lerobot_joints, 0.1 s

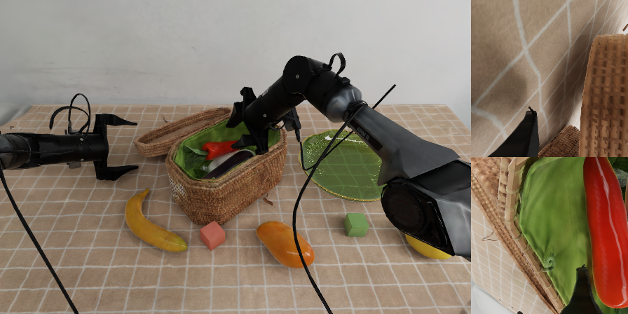R joints 24 141 -139 22 61 88, 523 20 118, 32 52 -79, -85 -22 -48, 48. L joints 15 130 -87 -85 50 8, 550 272 63, 63 -61 -47, 57 -4 82, 97. Camera 15 27 516, 74 -1 -67, 0 -100 1
{"right_j1.pos": 23.7, "right_j2.pos": 141.3, "right_j3.pos": -138.6, "right_j4.pos": 22.3, "right_j5.pos": 60.6, "right_j6.pos": 88.1, "right_grip.pos": 48, "left_j1.pos": 14.8, "left_j2.pos": 130.2, "left_j3.pos": -86.8, "left_j4.pos": -85.2, "left_j5.pos": 49.6, "left_j6.pos": 8.1, "left_grip.pos": 97}

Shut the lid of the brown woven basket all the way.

{"right_j1.pos": 23.5, "right_j2.pos": 139.8, "right_j3.pos": -137.7, "right_j4.pos": 23.0, "right_j5.pos": 60.1, "right_j6.pos": 87.6, "right_grip.pos": 48, "left_j1.pos": 14.2, "left_j2.pos": 131.5, "left_j3.pos": -85.5, "left_j4.pos": -92.9, "left_j5.pos": 50.6, "left_j6.pos": 15.9, "left_grip.pos": 98}
